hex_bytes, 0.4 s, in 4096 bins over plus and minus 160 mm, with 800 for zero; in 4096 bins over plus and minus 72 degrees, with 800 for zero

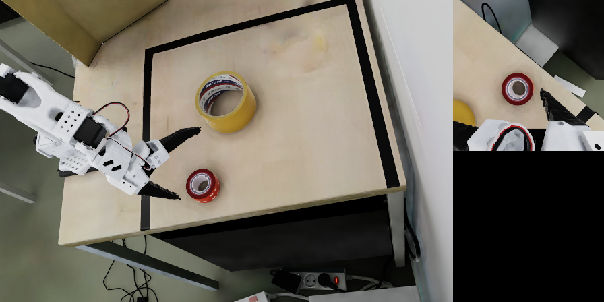R -288 573 232, 38 90 -24, -71 11 -69, 98. Camera 631, -32 85 41, 94 35 0

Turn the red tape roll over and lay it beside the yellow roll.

7F17F98107F97CD656221
